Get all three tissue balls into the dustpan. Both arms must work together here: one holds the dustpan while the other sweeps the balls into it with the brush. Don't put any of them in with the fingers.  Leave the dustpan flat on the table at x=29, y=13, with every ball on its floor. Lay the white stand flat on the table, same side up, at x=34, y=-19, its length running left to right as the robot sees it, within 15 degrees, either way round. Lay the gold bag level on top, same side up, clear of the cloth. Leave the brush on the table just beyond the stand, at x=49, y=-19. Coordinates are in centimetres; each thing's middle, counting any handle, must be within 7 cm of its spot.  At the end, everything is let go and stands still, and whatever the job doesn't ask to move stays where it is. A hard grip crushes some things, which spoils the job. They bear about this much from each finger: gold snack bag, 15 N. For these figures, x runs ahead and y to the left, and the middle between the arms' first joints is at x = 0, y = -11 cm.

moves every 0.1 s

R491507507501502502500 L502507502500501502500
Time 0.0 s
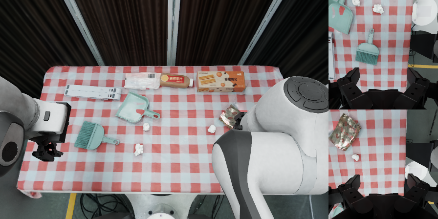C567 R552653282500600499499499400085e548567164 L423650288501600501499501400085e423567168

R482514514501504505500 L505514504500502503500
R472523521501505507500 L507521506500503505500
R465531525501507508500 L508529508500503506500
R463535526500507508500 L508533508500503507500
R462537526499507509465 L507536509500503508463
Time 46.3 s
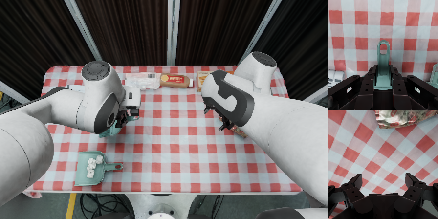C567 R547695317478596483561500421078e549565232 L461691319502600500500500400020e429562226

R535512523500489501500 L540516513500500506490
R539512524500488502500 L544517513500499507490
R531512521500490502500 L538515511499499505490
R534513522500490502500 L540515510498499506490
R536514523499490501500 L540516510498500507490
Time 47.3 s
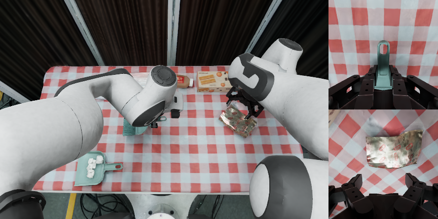C567 R574698328483596479575499434078e555573245 L487699321484599501500501400020e437570243

R532515522500490502500 L533518512499499508490
R532519522500491502500 L536520513499499508490
R532523522500490502500 L537522513499499509490
R534526524500489502500 L540524514499499510490
R525523520500491503500 L543527514499499510490
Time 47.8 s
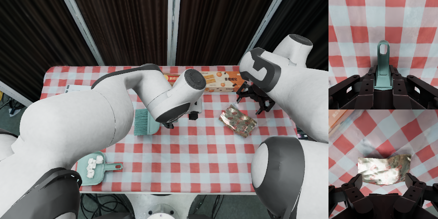C567 R586701334485596477580498440078e559578252 L500705322473596500500500400020e445579252

R515518515500494503500 L542528514500499510490
R506513510500495503500 L536527514500499509490
R500509508500496503500 L529523513500498508490
R498507507501496503500 L519522512500498505490
R498507506501496502500 L511519512501498503490
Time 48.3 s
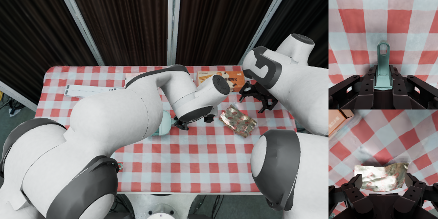C567 R589704336485596476582498442078e560581255 L511713323465594499500499400020e455589259

R498508506501497502500 L505517511
R499507504 L502515509
R500505503 L503513508
R501503502 L505513507
L506513507
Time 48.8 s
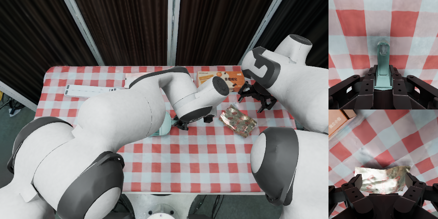C567 R589706337485596476583499445078e561583257 L511717324464593499500499400020e457592261

R499498501 L507513507
R498498501 L507511507
R497498501 L506509507
R498499500 L506507507
R498499500 L505506507
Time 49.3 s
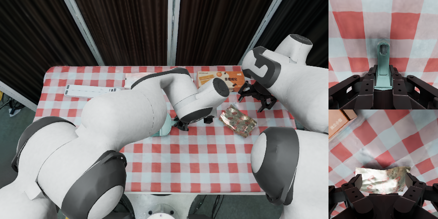C567 R589706337484596476583500445078e561583257 L511719324463593498501498400020e457594261

L506505507
L506505507
L505505506
L504505504
L502503502
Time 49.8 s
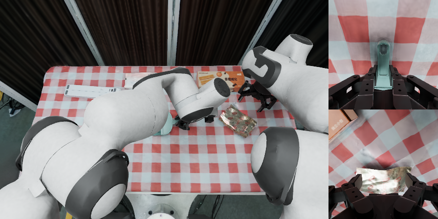C567 R589706337484596476583500444078e561583257 L513720325463593500501500400020e458595262

R500499498
R500499498
R499499498
R499499498
R499500498
R499500498
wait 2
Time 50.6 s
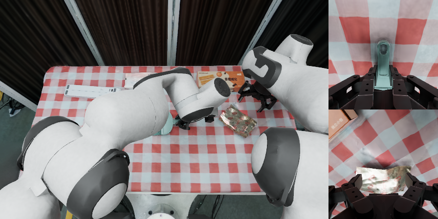C567 R589705337484596477583500444078e561582256 L513720326463593500501500400020e458595262

hold
hold
hold
L499500499499501500522
L499500499499501500522
L499500499499501500522
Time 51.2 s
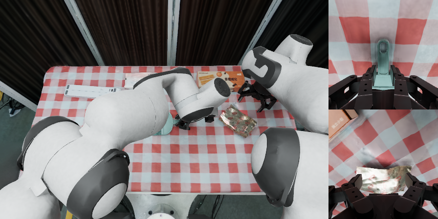C567 R589705337484596477583500444078e561582256 L513720326463593500501500400033e458595262

L499500499499501500516
hold
hold
hold
hold
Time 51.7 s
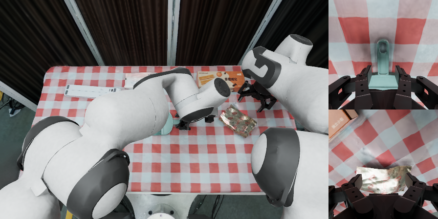C567 R589705337484596477583500444078e561582256 L513720326463593500500500400043e458595262

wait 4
L502488500
L504476500
L494465504500500499500
L485456507500500498500
L479457507499499497500
L468465506498499496500
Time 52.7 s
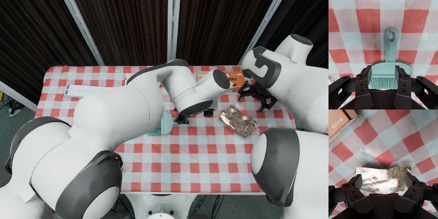C567 R589705337484596477583500444078e561582256 L510711330464593502499501400043e455591261

L459474503498499495500
L455481502498500494500
L466487498498500494500
L466488499499500494540
L466488500499500494540
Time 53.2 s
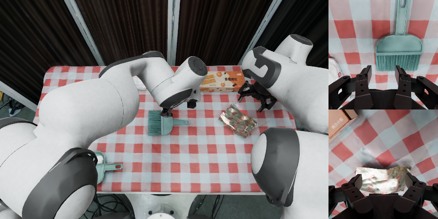C567 R589705337484596477583500444078e561582256 L495706336468595500498500400049e446584259

L463488502499500494540
L470489500500500494530
L467490502500500494518
L465491503500500494505
L460492505500500494500
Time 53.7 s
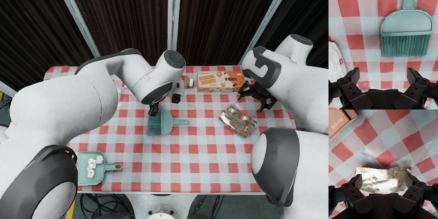C567 R589705337484596477583500444078e561582256 L482704340473596500496499400085e439581257

L468492503500499495500
L466493504500499494500
L466493505500500494500
L462494506500500493500
L469494504500500495500
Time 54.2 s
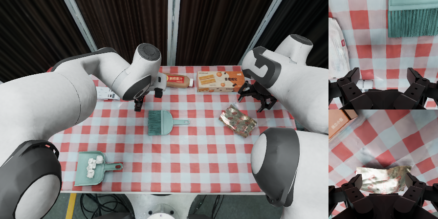C567 R589705337484596477583500444078e561582256 L469704344478597500495499400085e434579256

L467494504500500495500
L466494505501500494500
L463493507501500493500
L470493504501499494500
L467493505500499495500
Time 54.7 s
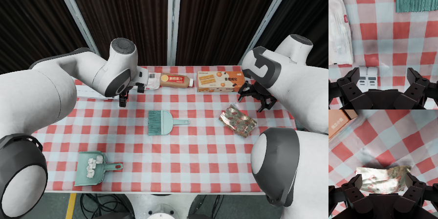C567 R589705337484596477583500444078e561582256 L453704349483599500494499400085e427578256

L467494506500500495500
L463495508501500494500
L471495507501500495500
L469496508501500494500
L468498509501500494500
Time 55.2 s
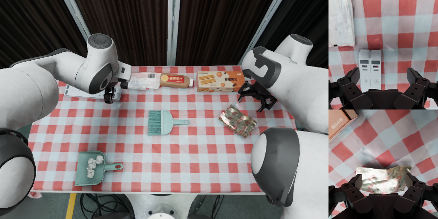C567 R589705337484596477583500444078e561582256 L440704353488599499493498400085e422578257

L465499512501500493500
L472499510501499495500
L471502513501499494500
L471504516500500494500
L470506519500500493500
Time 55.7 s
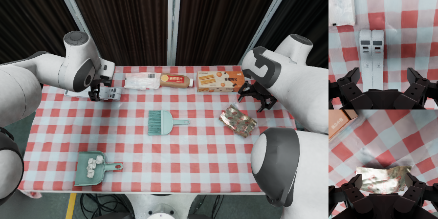C567 R589705337484596477583500444078e561582256 L426704356492600499492499400085e417579257

L474506519501500494500
L477508518501499495500
L483509516501499495500
L488509514501499495500
L491508513501500496500
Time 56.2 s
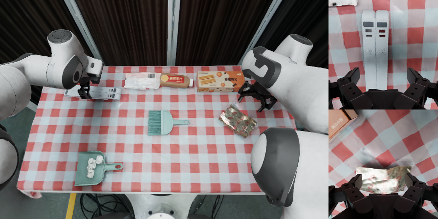C567 R589705337484596477583500444078e561582256 L416707359496600499491499400085e412582259

L493507513501500496500
L494505512501499496500
L495504512501499496500
L495504511501499497500
L495504511501499497500
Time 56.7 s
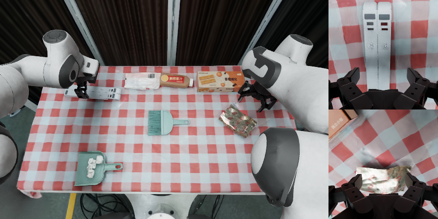C567 R589705337484596477583500444078e561582256 L413708361497600499490499400085e410584261

L496504510501499497500
L498503509501499497500
L500501508501499497500
L502500508501499497500
L503500507501499497500
